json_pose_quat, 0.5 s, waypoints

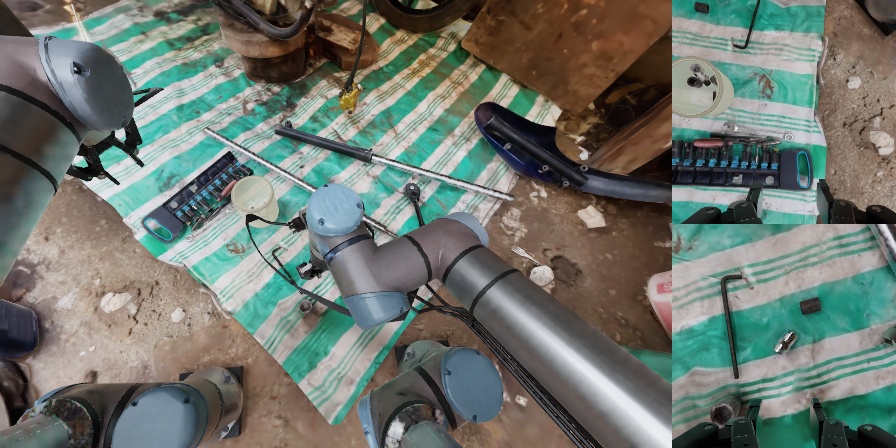R 255 -28 134, 1 0 -100, 39 -92 0, 42. L 436 350 308, -1 0 -100, -75 66 1, 48. Camera 82 11 766, 41 -11 -91, -11 -99 7
{"right": {"position": [0.255, -0.028, 0.134], "rotation": [0.001, 0.980, 0.200, 0.003], "gripper": 0.042}, "left": {"position": [0.436, 0.350, 0.308], "rotation": [0.003, 0.410, -0.912, -0.003], "gripper": 0.048}}

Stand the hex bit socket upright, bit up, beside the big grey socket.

{"right": {"position": [0.353, -0.110, 0.094], "rotation": [-0.015, 0.996, -0.050, -0.073]}}
